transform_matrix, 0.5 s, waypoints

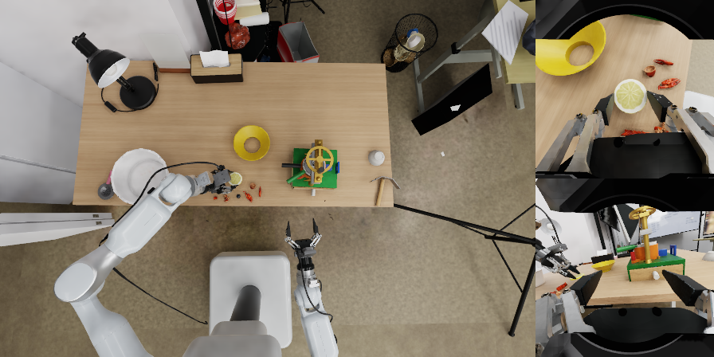R 443 -241 92, 99 8 8, 9 -98 -17, 101. L 612 27 45, 20 -54 -81, -94 -35 0, 58. Camera 474 -110 1127, 13 0 -99, -2 -100 0
right matrix: -0.067 0.090 0.994 0.443 -0.177 -0.981 0.077 -0.241 0.982 -0.171 0.082 0.092; gripper: 0.101
left matrix: 0.281 -0.938 0.204 0.612 -0.765 -0.347 -0.543 0.027 0.580 -0.004 -0.815 0.045; gripper: 0.058

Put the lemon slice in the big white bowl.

left matrix: 0.283 -0.937 0.205 0.624 -0.764 -0.350 -0.542 0.209 0.580 -0.003 -0.815 0.114; gripper: 0.045
